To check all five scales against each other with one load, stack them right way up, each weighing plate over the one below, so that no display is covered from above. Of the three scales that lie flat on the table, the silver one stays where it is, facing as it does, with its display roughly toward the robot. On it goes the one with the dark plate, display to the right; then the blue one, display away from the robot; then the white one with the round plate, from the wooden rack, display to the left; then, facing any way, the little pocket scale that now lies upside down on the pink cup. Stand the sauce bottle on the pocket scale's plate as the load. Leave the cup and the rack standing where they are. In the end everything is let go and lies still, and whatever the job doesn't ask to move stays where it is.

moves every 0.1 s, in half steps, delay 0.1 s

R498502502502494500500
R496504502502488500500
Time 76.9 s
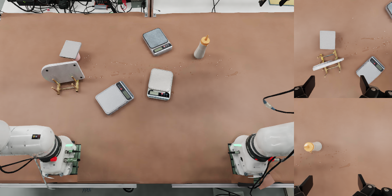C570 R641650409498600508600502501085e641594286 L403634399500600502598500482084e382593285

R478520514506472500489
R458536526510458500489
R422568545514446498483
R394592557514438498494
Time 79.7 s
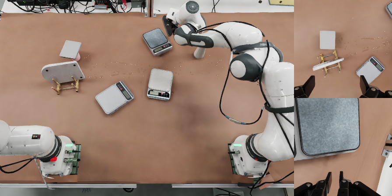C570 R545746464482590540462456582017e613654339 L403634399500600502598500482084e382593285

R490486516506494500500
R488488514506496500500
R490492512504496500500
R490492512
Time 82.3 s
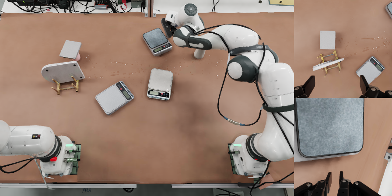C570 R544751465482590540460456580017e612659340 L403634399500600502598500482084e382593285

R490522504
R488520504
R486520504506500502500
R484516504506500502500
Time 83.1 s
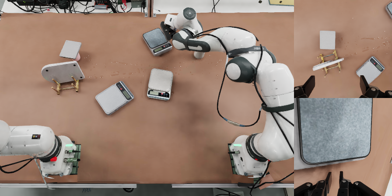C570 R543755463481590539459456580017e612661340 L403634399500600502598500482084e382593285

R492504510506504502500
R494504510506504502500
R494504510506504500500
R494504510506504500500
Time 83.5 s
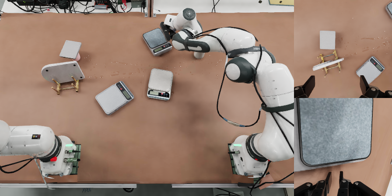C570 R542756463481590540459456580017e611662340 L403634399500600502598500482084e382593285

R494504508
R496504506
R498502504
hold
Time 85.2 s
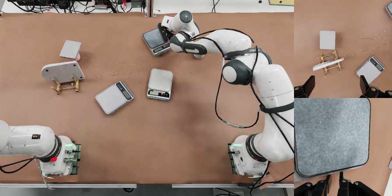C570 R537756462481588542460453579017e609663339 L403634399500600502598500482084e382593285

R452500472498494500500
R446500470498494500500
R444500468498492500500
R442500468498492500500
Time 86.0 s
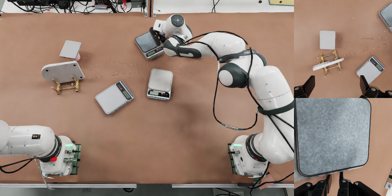C570 R522756455478588542454453575017e603664336 L403634399500600502598500482084e382593285

R446504466496492500500
R446504466496492500500
R446504464496492500500
R448504464496492500500
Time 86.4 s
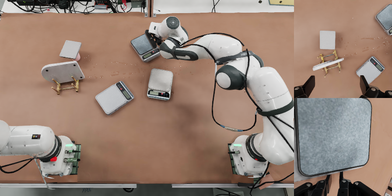C570 R515756450476588541451453574017e600665335 L403634399500600502598500482084e382593285

R454504468496494500500
R460504470496494500500
R470504478
R478504482
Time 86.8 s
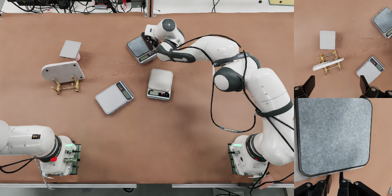C570 R510756447475588540449453572017e598665334 L403634399500600502598500482084e382593285

R486504488
R490504490
R492504492
R492504492
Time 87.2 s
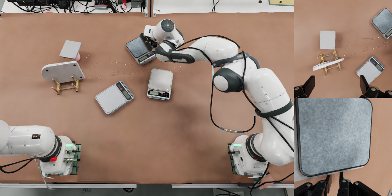C570 R508756446475588540449453572017e598666333 L403634399500600502598500482084e382593285

R492504492
R492504492
R492502492
R494502494
hold
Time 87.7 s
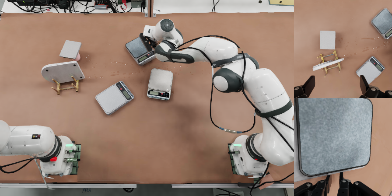C570 R507756445475589539449454573017e597666333 L403634399500600502598500482084e382593285

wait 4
R506498506
R510496510
R520484518
R528472526
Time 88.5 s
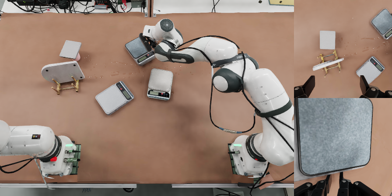C570 R508756446475589538449454573017e598666333 L403634399500600502598500482084e382593285

R530446524498500500500 L502504502500506500500
R528422520496502502500 L504506502500512498500
R524406498488510506505 L520542518500526498500
R522398476482516510505 L538576534500538496500
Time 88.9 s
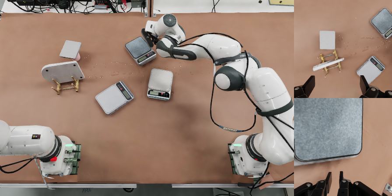C570 R511748450475588539452453574017e600663334 L403635399500600502598500478084e382593286

R524414454474522512514 L558614550500542494494
R528434436472524512509 L572638560498544494494
R534454428470524512515 L578650563498540496492
R535468424470524512507 L580650563500538496500
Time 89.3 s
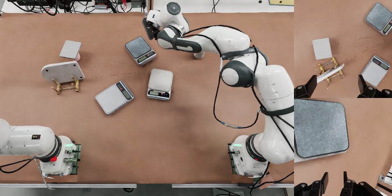C570 R512737448472590534462457582031e603655334 L410650406502600502592499461078e383594289

R539478424470526510513 L580646563500540496495
R540484426472526508507 L576640561502542496500
R540488426474526508513 L574638562502546496494
R538492426474526508507 L574636562502548496500
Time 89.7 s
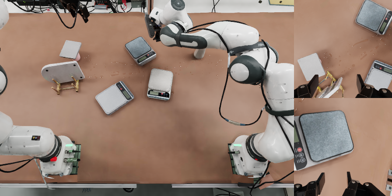C570 R514733440470592526476467591045e607645333 L424676416506600500581495441073e384599301

R538496428474526506513 L574636562504554496494
R540498430474526506507 L578636563504558494500
R538502432476526504512 L582636563506562492495
R538506434476526504506 L584634565506566490500
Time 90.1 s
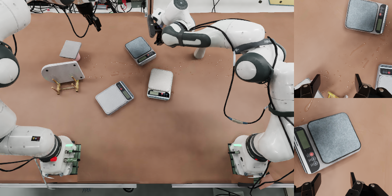C570 R516734433469593520488476596058e609640332 L435698423511599499562493422067e386606314

R536512434476528502506 L588634567506570488500
R536516436476528502500 L590634569508572486500
R536524438478528502500 L590636569510572484500
R536528440478528502500 L590638569512572484500
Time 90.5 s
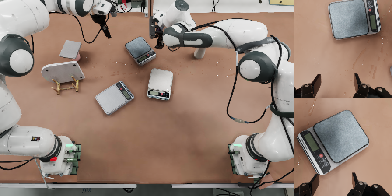C570 R517737427470594514500485599065e610638331 L448720430517598497529492405064e388618327

R536536446478528502500 L580632563512568484500
R536540452480528500500 L574626560512564484500
R534542462482524500500 L558606550512554486500
R530546470484522500500 L544590542512546488500
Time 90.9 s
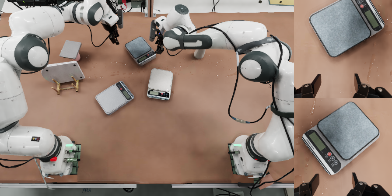C570 R519743421470595508511495599065e610637331 L458740436524597494496495400064e390633338

R526542480488518502500 L528562534510532492500
R524538488492516502500 L518538526508522496500
R520526492494512502500 L512514520506514498500
R518514494496510502500 L510498516506510500500
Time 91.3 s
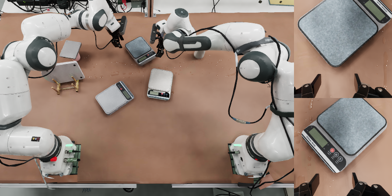C570 R520748419471596506516499599065e610639332 L461750439527596493484498401064e391642342

R516506496498508502500 L508492514504506500500
R516502498498508502500 L508492510504506500500
R516502498498508502500 L506496508
R516502498498508502500 L506498506
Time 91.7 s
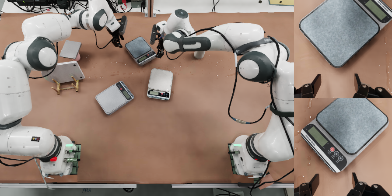C570 R520749419471595505517500599065e610639332 L461749439527596494482499402064e391643342

R516502498 L506498506
R514500494 L504500506
R510496492 L502502504
R506492492
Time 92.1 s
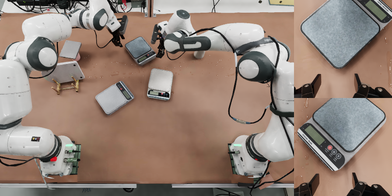C570 R522750419470595505520501598065e610639332 L462749440527596495481500402064e391644343

R504490494
R502492496
L500498496
L498496496
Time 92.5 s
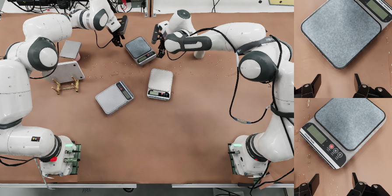C570 R522748418470595506520500598065e611637331 L462749441527596495481500402064e391645343

R500504502 L498498498
R498504502 L498498498
R498504502
R496502502
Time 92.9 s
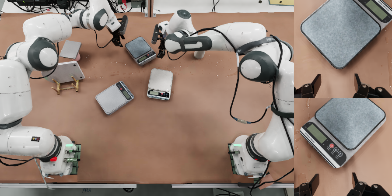C570 R523749418470595506520500598065e611637331 L462749440527596494481500402064e392645343

R496502502
R496502502
R496502502
R496502502
R496502502
R498502502
R498502502
R498502504
R494516502 L502504496
R490528502 L504508494
R488538504 L504520494
R488544508 L504534494
R486542512 L506542496
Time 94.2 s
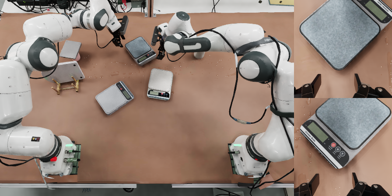C570 R522752417471596504519501598065e610639332 L463750440527596494480500402064e392645343

R486536514 L508546498
R482528516 L512544502
R478522516 L516538506
R482514516 L514528510
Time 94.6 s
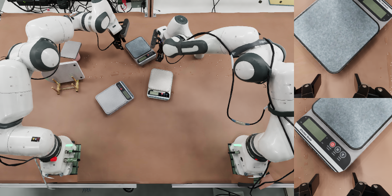C570 R520758417471596504519502598065e608643333 L464755437527596492479498402064e392646343

R482510516 L516524512504496500500
R482510516 L516520514504494500500
R484508516 L514520516504494500500
R484508516 L516520516504494500500
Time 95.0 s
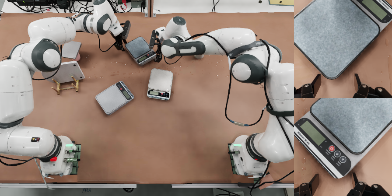C570 R518760418470595504519502598065e607645333 L466756437526596492479498402064e393648344

R484508516 L516520516504494500500
R486506514 L518520516504494500500
R488506514 L518520514504494500500
R492504512 L514518514504494498500
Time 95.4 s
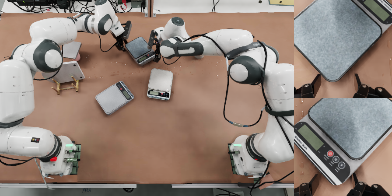C570 R516760418470595505520501598065e606647333 L467757437526596492479498402064e394648344

R494502510 L512518512504494498500
R496502508 L510518512504494498500
R498502506 L510516512504494498500
R498502506 L508516512502494498500
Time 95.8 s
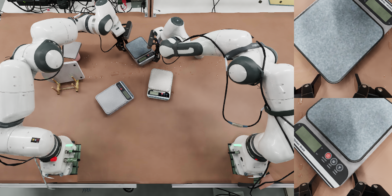C570 R516761419470595505520501598065e605648334 L468757437526596493479499402064e395649344

R500502504 L506514510
L504510508
L502504506
L500498504
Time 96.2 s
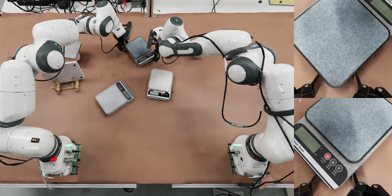C570 R515761419470595505519501598065e605649334 L468760438527596494481499402064e395650344

L500496504
L498494502
L498496500
L498498496
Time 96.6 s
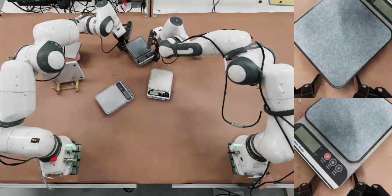C570 R515761419470595505519500598065e605649334 L469759439527596495482500402064e395651344

L498500496
L498500496
L500500496
L500500494
L500500494
L500500496
L498500496
L498500496
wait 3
R492500500 L510498496
R482500498502500502500 L518498492500502500500
R470498502502500504500 L532498486498502498500
R460494504504502506500 L542498480498502494500
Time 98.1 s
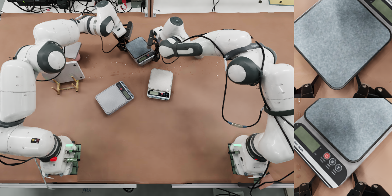C570 R516761420471595506520500598065e605649334 L469759438527596494481499402065e396651344

R446486508506502510500 L558496472496504492500
R432480512508502514500 L576494461494504490500
R428476512508502516500 L582492459494504488500
R424472515508502516500 L588490455494504488500
R426466516510504516500 L588484455494506486500
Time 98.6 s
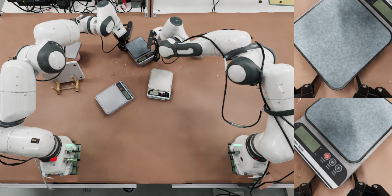C570 R515761419471595506519500598065e605649334 L469759439527596494482499402065e396651344

R500500500500500500500 L500500500500500500500
R500500500 L500500500
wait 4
R494494496 L506498500500504498500
R490490492500504502500 L508496502500508498500
R486490494 L512496500500508498500
